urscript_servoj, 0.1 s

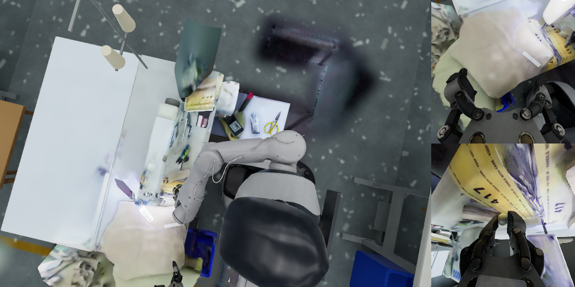R joints -5 -107 -30 -60 -45 -54 62, 398 79 41, 31 -21 -93, 54 84 -1, 18. L joints 103 -69 -137 -112 33 -48 -67, 347 455 196, 74 -29 -60, -36 -93 1, 121. Camera 245 -157 1221, 1 -6 -100, -97 -24 0
servoj([-0.0826, -1.8616, -0.5229, -1.0519, -0.7804, -0.9387, 1.0778]) # right
rq_move(217) # right
servoj([1.7935, -1.2000, -2.3856, -1.9604, 0.5754, -0.8462, -1.1670]) # left
rq_move(0) # left

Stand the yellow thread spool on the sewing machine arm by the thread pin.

servoj([-0.0754, -1.8548, -0.5198, -1.0582, -0.7749, -0.9359, 1.0775]) # right
rq_move(255) # right
